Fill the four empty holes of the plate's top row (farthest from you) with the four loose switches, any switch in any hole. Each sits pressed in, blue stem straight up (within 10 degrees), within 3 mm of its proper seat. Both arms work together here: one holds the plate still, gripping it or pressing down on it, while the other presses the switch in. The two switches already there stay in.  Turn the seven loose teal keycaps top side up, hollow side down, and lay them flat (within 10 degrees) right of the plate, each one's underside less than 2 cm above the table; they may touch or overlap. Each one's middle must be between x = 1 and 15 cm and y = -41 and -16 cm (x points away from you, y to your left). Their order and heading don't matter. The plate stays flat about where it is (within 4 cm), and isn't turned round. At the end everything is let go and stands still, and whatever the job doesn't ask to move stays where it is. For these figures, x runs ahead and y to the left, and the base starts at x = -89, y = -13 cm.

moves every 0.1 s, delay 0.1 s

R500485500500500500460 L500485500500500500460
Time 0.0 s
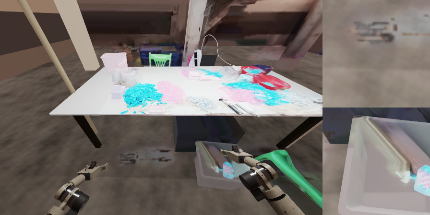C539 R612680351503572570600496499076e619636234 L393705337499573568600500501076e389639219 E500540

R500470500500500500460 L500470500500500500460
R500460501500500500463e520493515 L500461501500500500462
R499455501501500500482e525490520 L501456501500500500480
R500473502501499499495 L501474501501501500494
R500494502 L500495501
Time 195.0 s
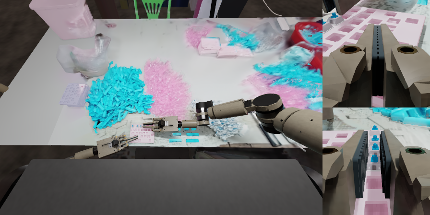C565 R476650296402519501501501600009e599589298 L468652280591521536537500407000e353609210 E500566

R500503499
R500502499
hold
R500502499
R500502499
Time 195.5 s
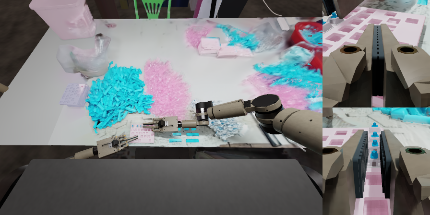C565 R476650296402519501501501600009e598589298 L468652280591521536537500407000e353609210 E500566

R500502500
hold
R500502500
R500502499
R500503499
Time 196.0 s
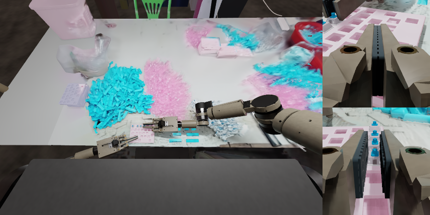C565 R476651296402519501501501600009e598589298 L468652280591521536537500407000e353609210 E500566

R500500500
hold
hold
hold
R500499500
R500496500
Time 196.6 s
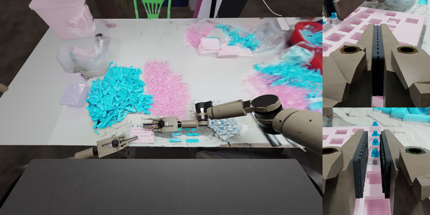C565 R476650296402519501501501600009e598589298 L468652280591521536537500407000e353609210 E500566

R500494500
R500493500
R500492500500500500512
R500492500500500500512
R500496500500500500509
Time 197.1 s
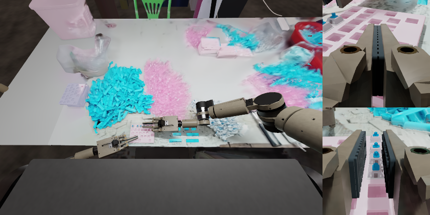C565 R476646296402519501501501600019e599587299 L468652280591521536537500407000e353609210 E500566

hold
hold
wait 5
R500499502502500499500e500498501
R498496508505499496500e498488506
R498491513509498493500e496475511
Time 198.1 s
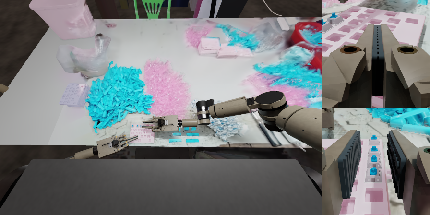C565 R476646297402521501501498600020e600584300 L468652280591521536537500407000e353609210 E500566

R499487517514497489500e495462514
R502486518517495485500e494452515
R509485518519494481500e493442513
R517486515521493478500e493436508
R527487512522491475500e492431502
